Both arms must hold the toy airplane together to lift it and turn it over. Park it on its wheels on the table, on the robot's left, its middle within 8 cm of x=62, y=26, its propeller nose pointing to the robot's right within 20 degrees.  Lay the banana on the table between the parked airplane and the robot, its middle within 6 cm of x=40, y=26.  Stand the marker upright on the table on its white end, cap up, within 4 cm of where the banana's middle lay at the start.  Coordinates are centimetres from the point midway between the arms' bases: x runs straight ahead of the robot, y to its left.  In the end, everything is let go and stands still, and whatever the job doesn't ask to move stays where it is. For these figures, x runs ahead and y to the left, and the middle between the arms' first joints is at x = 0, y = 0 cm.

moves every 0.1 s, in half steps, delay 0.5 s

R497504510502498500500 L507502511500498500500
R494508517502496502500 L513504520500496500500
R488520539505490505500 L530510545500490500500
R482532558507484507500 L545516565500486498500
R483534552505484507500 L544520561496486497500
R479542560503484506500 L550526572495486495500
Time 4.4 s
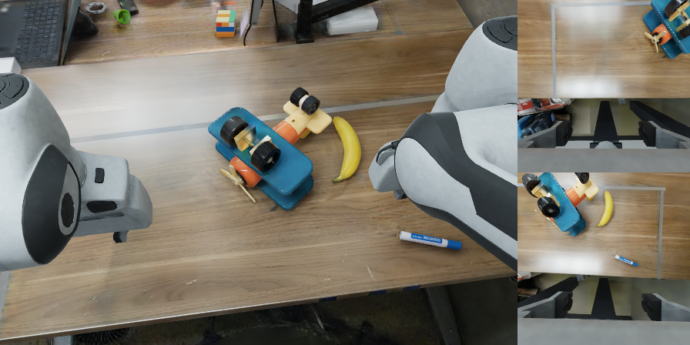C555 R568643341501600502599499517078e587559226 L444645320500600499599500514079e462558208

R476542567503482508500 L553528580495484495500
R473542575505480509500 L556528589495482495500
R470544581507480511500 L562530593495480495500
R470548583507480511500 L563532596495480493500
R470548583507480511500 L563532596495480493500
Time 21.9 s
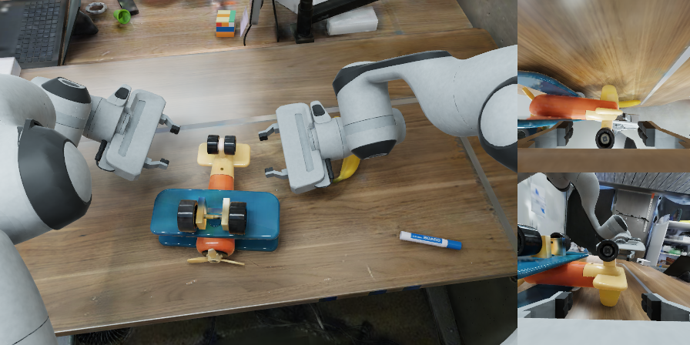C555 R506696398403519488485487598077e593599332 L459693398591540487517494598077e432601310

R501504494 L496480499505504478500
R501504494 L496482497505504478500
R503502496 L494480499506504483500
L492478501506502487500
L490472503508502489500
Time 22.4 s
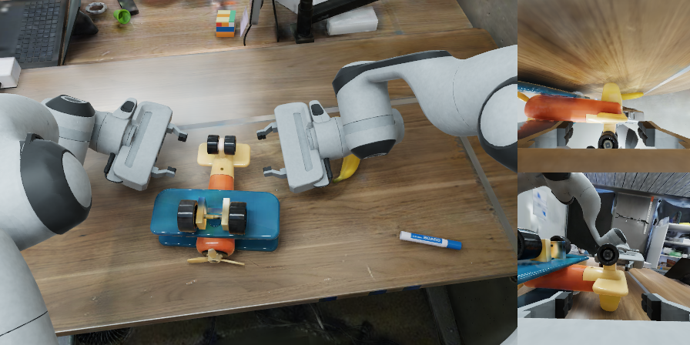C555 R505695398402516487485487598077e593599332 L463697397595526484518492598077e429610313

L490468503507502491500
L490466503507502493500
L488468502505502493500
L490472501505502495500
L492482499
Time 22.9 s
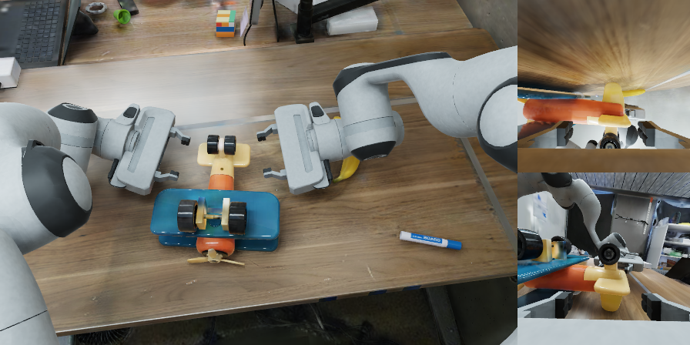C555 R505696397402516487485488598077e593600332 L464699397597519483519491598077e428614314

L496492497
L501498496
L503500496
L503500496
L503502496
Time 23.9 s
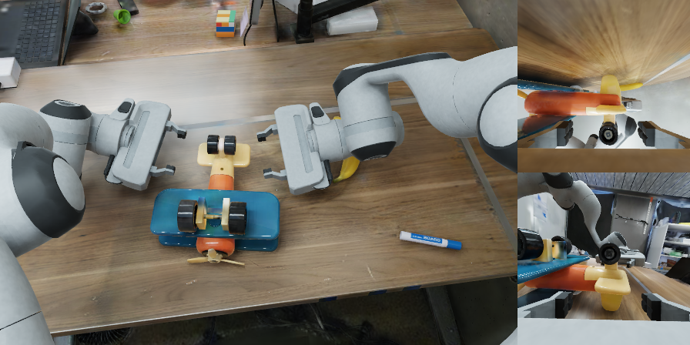C555 R505696397402516487485488598077e593600332 L462695398597515483519487597077e426615313

hold
hold
hold
hold
hold
R494502503 L506500501
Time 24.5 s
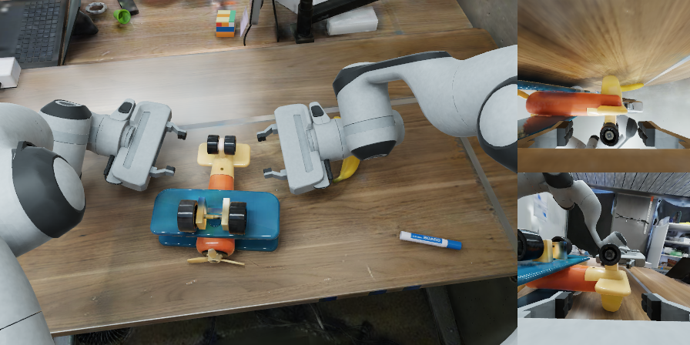C555 R505695397402516487485488598077e592599332 L462695397597516482520488597077e426615313

R489502505 L514502502
R477504509500502500500 L530506504
R466506511 L543508508
R458508514 L553510508
R455512516 L554508506
R457512518 L550506505
R467512520 L534502503
R473514518 L526500504499494496500
R477516519 L520498503499494496500
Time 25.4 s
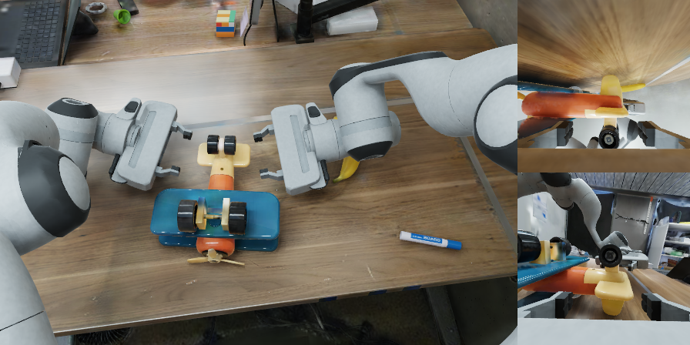C555 R502695396402516486485489598077e591599332 L466696397597517481521488597077e428614314

R479516519502506502500 L520498503499494496500
R477516519501506504500 L524498503499492496500
R479516517 L522498503499492496500
R477516517 L522498503501492496500
R477516517 L522498503501492496500
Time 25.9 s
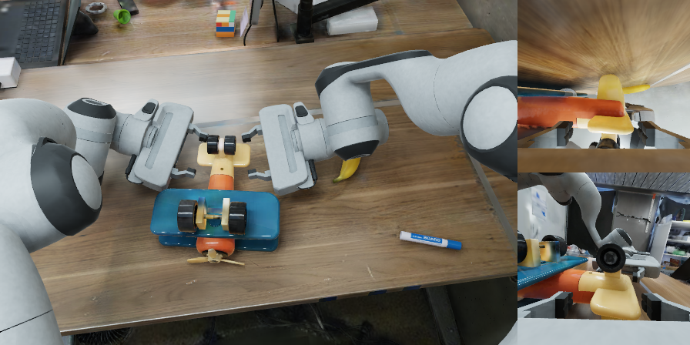C555 R497695396403517486484489598077e588599332 L473697397596518479524488596077e431614315

R479516519 L518496504501492494500
R483514520 L513496506501492494500
R485514520504504503496 L509496507501492494496
R487514520 L507496509501492494500
R489512519 L507496509501492494500
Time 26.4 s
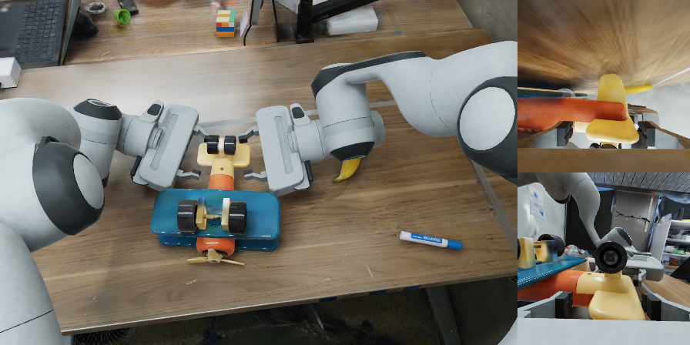C555 R495696396402517487485489598077e587599333 L476698396596518478524489596077e432614315

R490514517 L507496509501492494500
R490512515 L505496507501492496500
R494510511 L503498505501494496500
R499506508
R504502503
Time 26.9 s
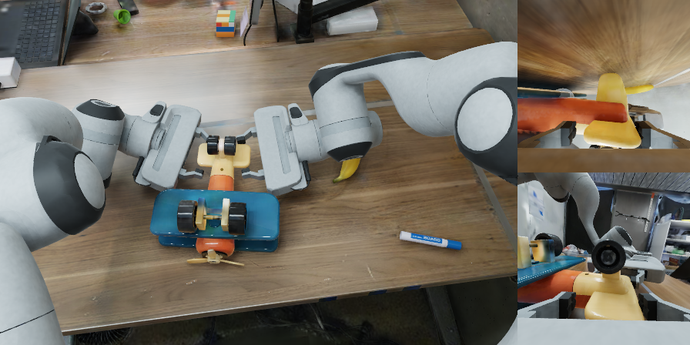C555 R494696396402518487485489598071e586600333 L477698396596518478524489596070e432613315

R504498499
R505494497
R505494497
R503496494
R503498492500498498493 L498500498500500500493
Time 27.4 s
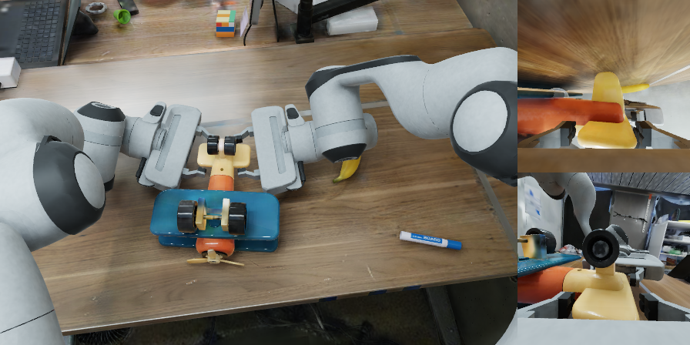C555 R492698398402516489487489599072e586603334 L478698397597516482520488597071e432613315

R503498492500496498493 L500500498500500500493
R503500492500496498486 L500500498500500500486
R503498496500498498486 L503502496500502500486
R503498496500498498486 L503502496500502500493
R503498496500498498486 L503502496500502502486
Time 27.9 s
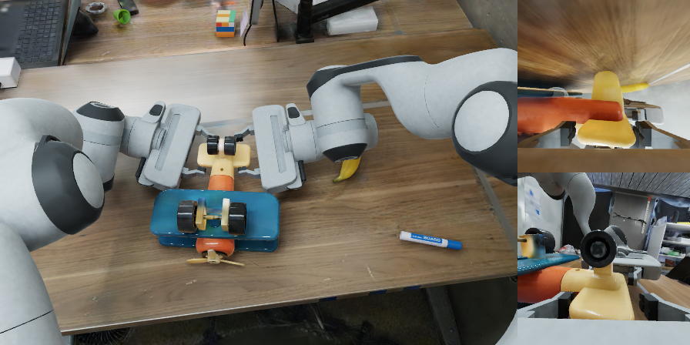C555 R492698399402515489488488598070e587604335 L478697397597516482520488597070e432613315

R503498496500498498493 L503502496500502502493
R503498496500498498493 L503502496500502502493
R503498496500498498493 L503502496500502502493
R503498496
R503498496
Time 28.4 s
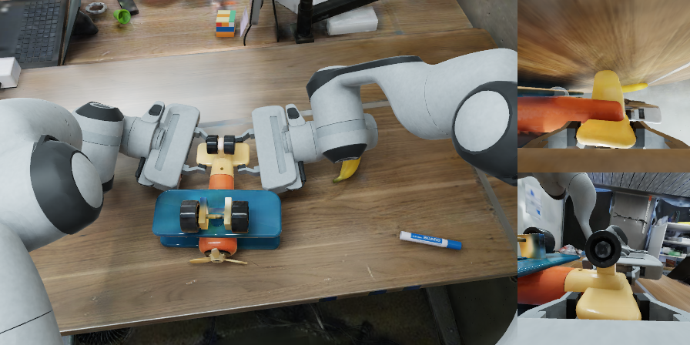C555 R492698398402516489487488598057e587604335 L478697398597516483519488597058e432613315

R503498496
hold
hold
hold
hold
hold
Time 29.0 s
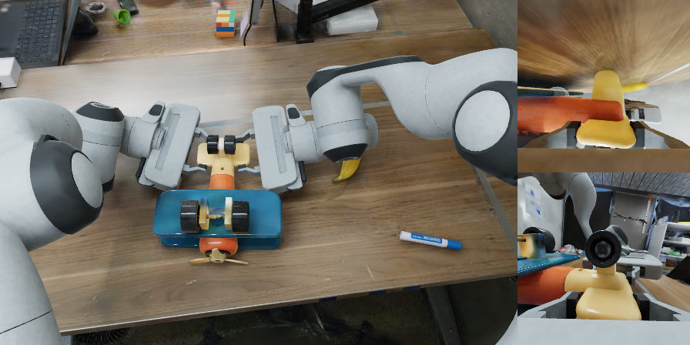C555 R492698398402516489487488598057e587603334 L478697398597516483519488597058e432612315

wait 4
R498488498498498500490 L498492498498502502490
R498478498496498501490 L496482497496504501490
R497468495484500502490 L494472497484504502490
R495462493471500502490 L495464495472504500490
R491456489459502504490 L489460490460506500490
R488456488452504507490 L487458490451506501490
R484458486448504509490 L484460488447508501490
R480458485448506511490 L480460487445508500490
R474458482445508515490 L474460486446508498490
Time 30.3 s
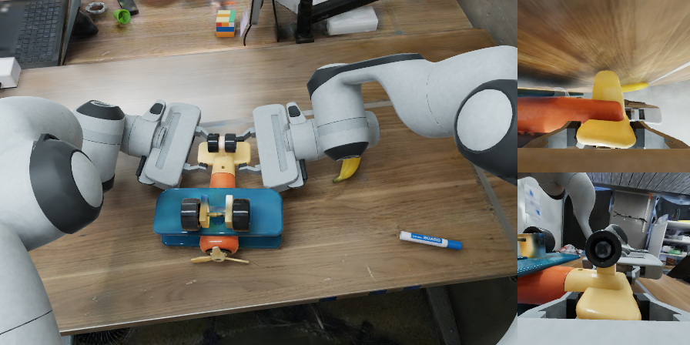C555 R493696398402517489487491599057e587602334 L479696397597516482519490598058e432612314

R471456480445510517490 L470460484444508498490
R467456477445512518490 L466458481444508498490
R465454475445514520490 L463458479444506496490
R463454475444514522490 L463458479444506496490
R463454477444516522490 L462458481444504496490
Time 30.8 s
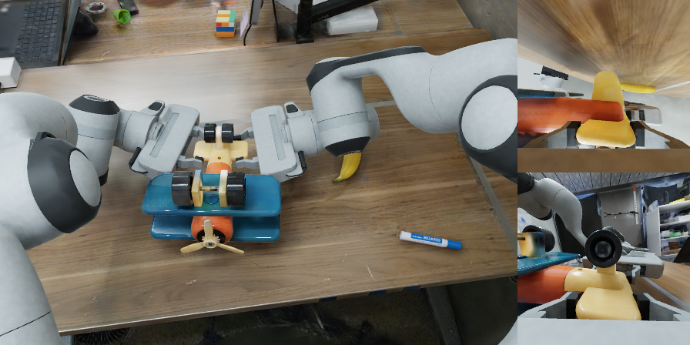C555 R491691396402515485488520597057e586598332 L477690395597511477521519596058e432610314

R463454479446518525490 L462458481444502494490
R465456479446520525490 L462460483444500494490
R464456481444520526490 L462462483442498494490
R466458481444522526490 L464464483442494494490
R466460483444522526490 L464466485442492496490
